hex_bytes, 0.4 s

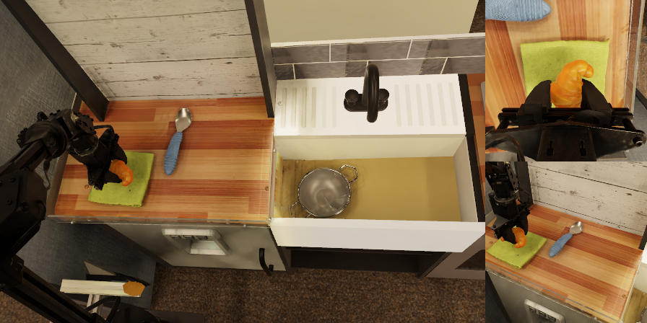R -333 652 303, 0 100 0, -19 0 -98, 31. Camera 700, -15 90 41, 99 17 0

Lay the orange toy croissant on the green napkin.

7DB80B8A7800800800D9C
